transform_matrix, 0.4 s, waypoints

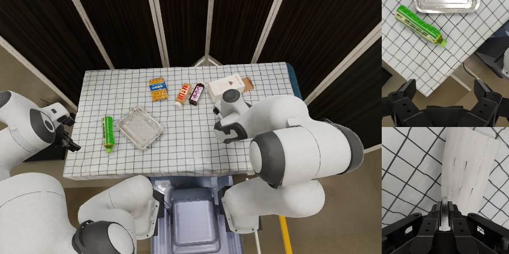R 370 -241 93, 2 -17 -99, 60 -79 15, 9. L 248 470 315, 1 -2 -100, -73 -69 1, 85. Camera -46 -17 1076, 40 -1 -92, -5 -100 -2
right matrix: 0.800 0.599 0.023 0.370 0.594 -0.786 -0.170 -0.241 -0.084 0.150 -0.985 0.093; gripper: 0.009
left matrix: 0.687 -0.726 0.005 0.248 -0.726 -0.687 -0.017 0.470 0.016 0.008 -1.000 0.315; gripper: 0.085

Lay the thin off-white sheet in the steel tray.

right matrix: 0.747 0.665 0.033 0.394 0.665 -0.742 -0.085 -0.076 -0.032 0.085 -0.996 0.192; gripper: 0.000
left matrix: 0.686 -0.727 0.007 0.248 -0.727 -0.686 -0.017 0.470 0.017 0.007 -1.000 0.315
